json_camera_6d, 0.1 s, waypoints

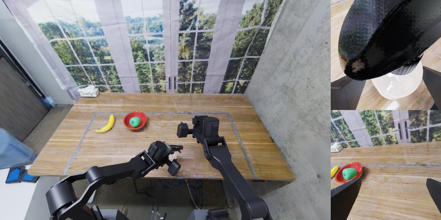R 124 67 713, -29 -37 88, 95 -1 31, 86. L 27 245 755, 54 7 84, 71 50 -49, 71. Camera 797, 0 -71 -71
{"right": {"position": [0.124, 0.067, 0.713], "rotation": [0.104, -0.929, -0.355, 0.950, -0.013, 0.311], "gripper": 0.086}, "left": {"position": [0.027, 0.245, 0.755], "rotation": [0.457, -0.862, -0.221, 0.710, 0.502, -0.494], "gripper": 0.071}}

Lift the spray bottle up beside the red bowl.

{"right": {"position": [0.125, 0.069, 0.715], "rotation": [0.101, -0.933, -0.346, 0.950, -0.012, 0.311], "gripper": 0.086}, "left": {"position": [0.028, 0.244, 0.755], "rotation": [0.463, -0.860, -0.216, 0.708, 0.505, -0.494], "gripper": 0.016}}
